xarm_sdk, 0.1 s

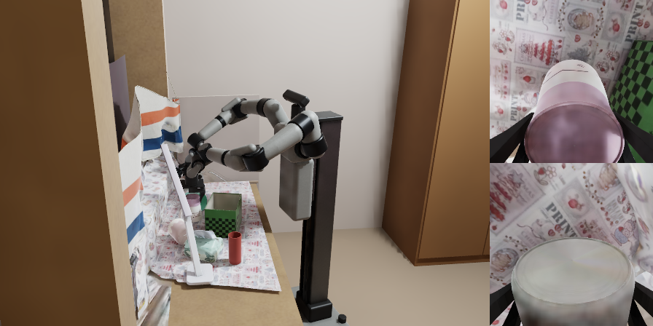R 428 -410 83, 11 -19 -98, 52 -83 22, 78. L 474 -104 127, -3 -15 -99, -98 19 0, 65. Base. Camera 838 1589 930, -32 -88 -34, -94 34 0
right.set_servo_cartesian([428.3, -409.6, 83.5, 167.4, 0.2, 32.2])
right.set_gripper_position(735)
left.set_servo_cartesian([474.1, -104.3, 127.0, -179.8, -9.0, -101.2])
left.set_gripper_position(617)
base.move(0.0, 0.0, 0.0)

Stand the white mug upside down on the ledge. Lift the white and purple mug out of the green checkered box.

right.set_servo_cartesian([426.1, -406.5, 84.6, 167.7, -0.3, 32.0])
right.set_gripper_position(347)
left.set_servo_cartesian([471.2, -104.8, 130.8, -179.6, -10.0, -101.4])
left.set_gripper_position(238)
